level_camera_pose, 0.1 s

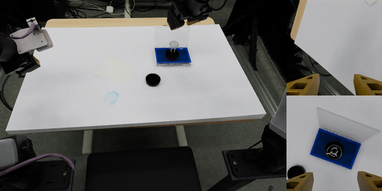R 138 382 576, -16 92 36, 90 -1 43, 52. L -301 397 431, 14 75 65, 45 54 -71, 40. Camera 549, 3 80 60, 100 -4 0
R535595394484592536590499543052 L425599358514575565545554429040

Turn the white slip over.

done
